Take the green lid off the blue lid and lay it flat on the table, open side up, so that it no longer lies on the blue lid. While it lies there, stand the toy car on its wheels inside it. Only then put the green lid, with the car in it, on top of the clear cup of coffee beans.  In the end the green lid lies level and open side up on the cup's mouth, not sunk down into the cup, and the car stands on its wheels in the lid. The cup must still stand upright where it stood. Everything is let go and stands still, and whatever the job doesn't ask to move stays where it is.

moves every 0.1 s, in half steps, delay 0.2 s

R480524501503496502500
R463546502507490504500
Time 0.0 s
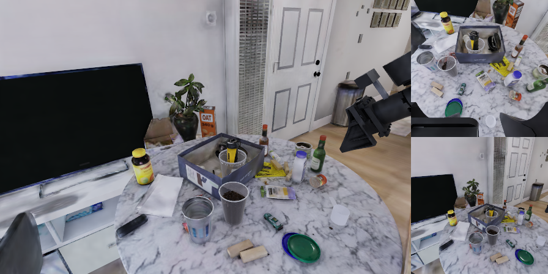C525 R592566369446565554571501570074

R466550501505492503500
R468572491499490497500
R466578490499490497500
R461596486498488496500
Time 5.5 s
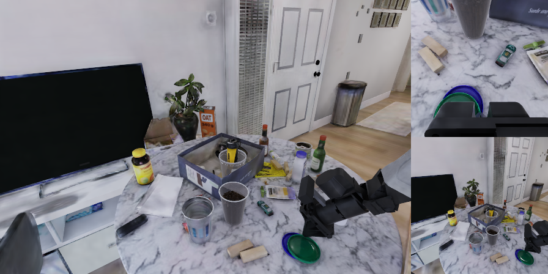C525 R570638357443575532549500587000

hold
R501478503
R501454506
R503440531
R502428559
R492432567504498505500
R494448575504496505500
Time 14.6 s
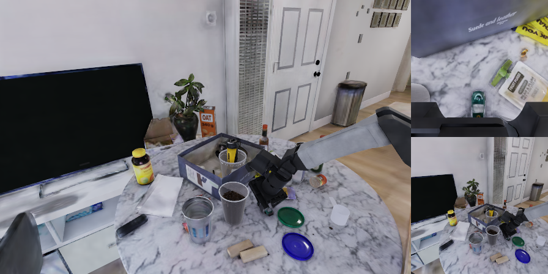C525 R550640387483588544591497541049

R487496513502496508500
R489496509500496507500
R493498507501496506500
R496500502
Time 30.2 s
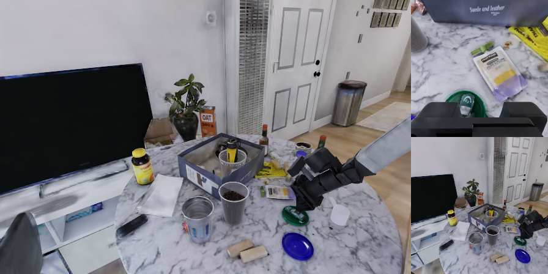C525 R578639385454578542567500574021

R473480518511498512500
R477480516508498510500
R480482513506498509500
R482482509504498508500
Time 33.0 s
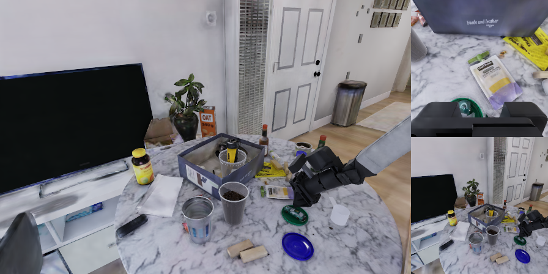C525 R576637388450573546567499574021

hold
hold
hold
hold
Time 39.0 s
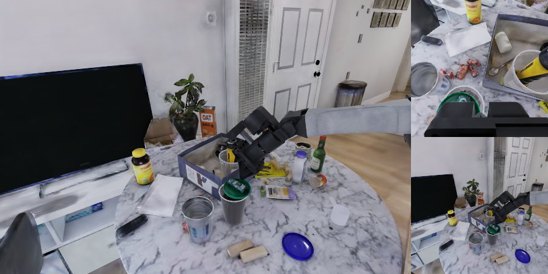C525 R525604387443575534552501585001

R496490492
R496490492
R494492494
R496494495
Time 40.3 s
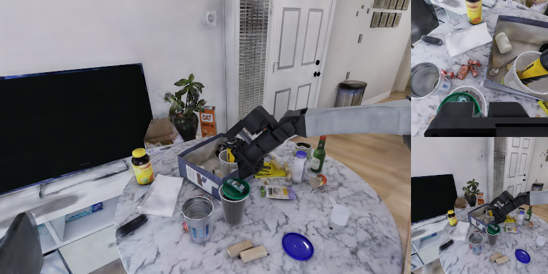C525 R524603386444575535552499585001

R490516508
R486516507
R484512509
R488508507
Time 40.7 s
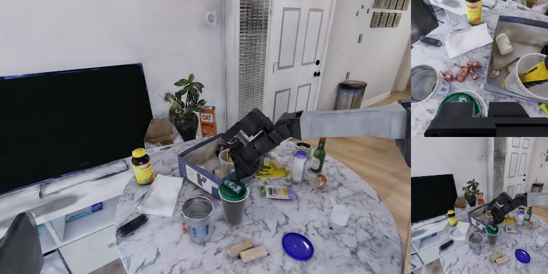C525 R522605387444575535552499585001

R492506504
R495506504499498504500
R495506504
R496506502
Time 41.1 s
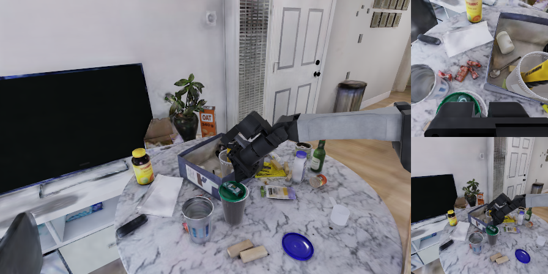C525 R522607387444576535552499585001

R496506502
R496506502
R496506502
R496506502
R494506501
R496506499
R497504498
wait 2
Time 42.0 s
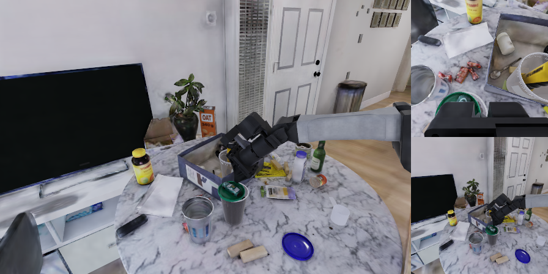C525 R521608388443575535552500585001

R501500498500498500516
R501500498500500500516
R501498498500500500513
R500496500
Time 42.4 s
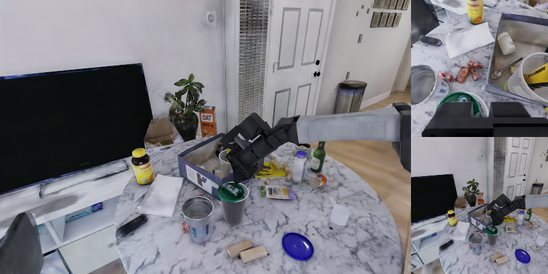C525 R521608387443575534552500586011

R502494501
R502494501
R502494501
R502478501
R500462500
R507438497
R512416493
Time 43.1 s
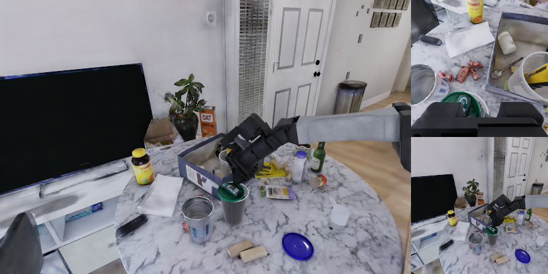C525 R521609387443575534552500586016

R532410480
R554406469
R578394455499500497540
R589386446501500498540
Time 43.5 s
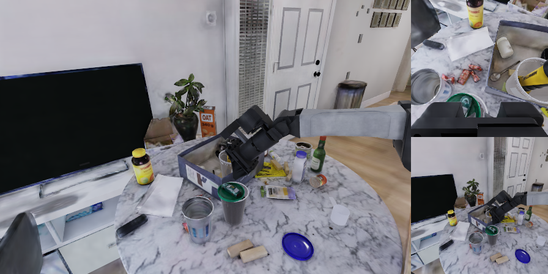C525 R522601386443575534552500586016

R566412462501500498540
R539444478501500498522
R521482490499502497509
R518504491497502493500
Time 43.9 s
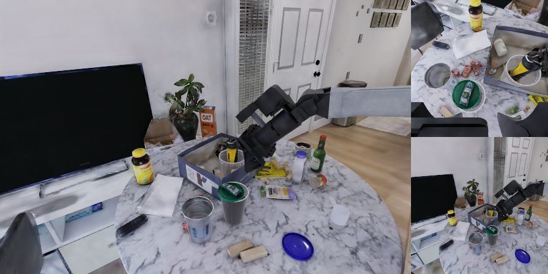C525 R531587381441573535552500586069

R519504493497502493500
R516496494
R513494494
R511492495
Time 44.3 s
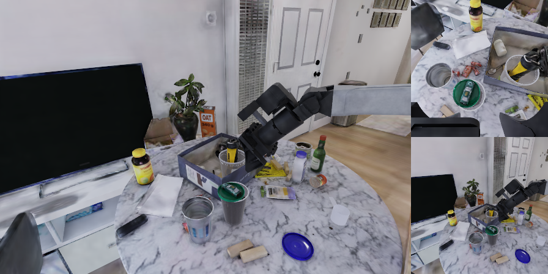C525 R532587380442574535552500586073

R509490497
R506488499
R503488499
R500492500
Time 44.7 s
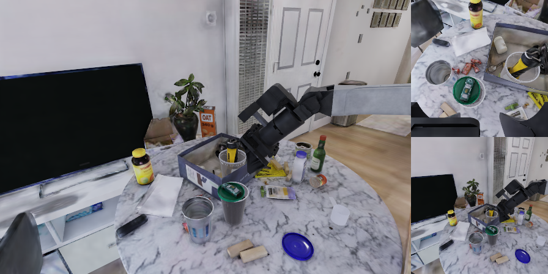C525 R533587380443575534552500586073

hold
hold
R499504502
R498502503
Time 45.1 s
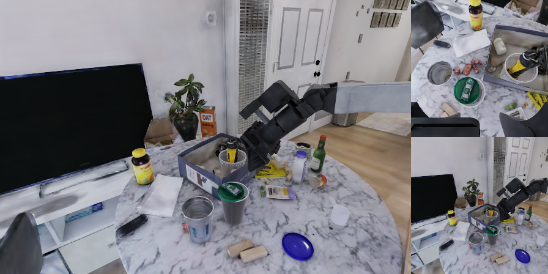C525 R534585379443574534552501586073

R498502503
R499502504
hold
hold
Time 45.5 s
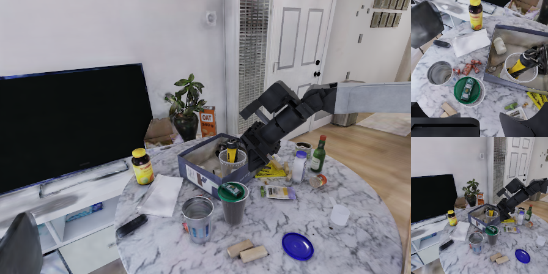C525 R534585379443575534552501585073

hold
hold
hold
hold
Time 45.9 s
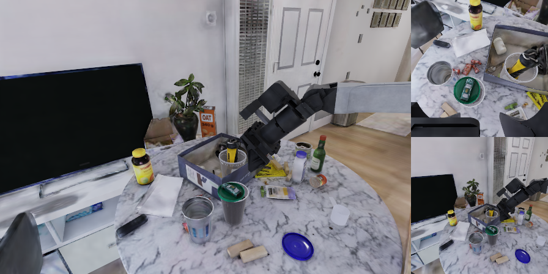C525 R534585380443575534552501585073

hold
hold
hold
hold
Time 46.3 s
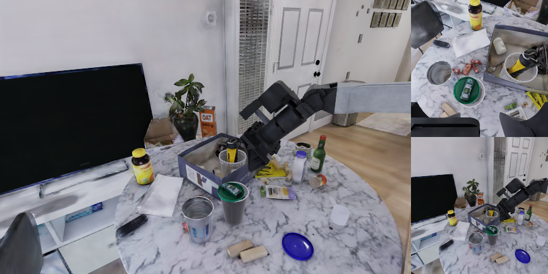C525 R534585380443575534552500585073

done
